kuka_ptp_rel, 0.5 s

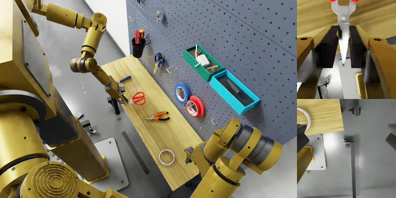R joints -49 41 86 -100 57 135 29, 424 -463 238, -1 -1 -100, 1 -100 1, 91. L joints 24 93 21 -96 -48 87 -114, 313 88 44, 32 0 -95, -18 -98 -6, 14. Camera 198 -560 984, 22 54 -82, 93 -38 0

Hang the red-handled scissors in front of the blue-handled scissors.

R: GRIP(90.3)
L: PTP_REL {A1 2.66, A2 5.06, A3 7.65, A4 -4.69, A5 9.37, A6 10.14, A7 -10.56}
L: GRIP(0.0)
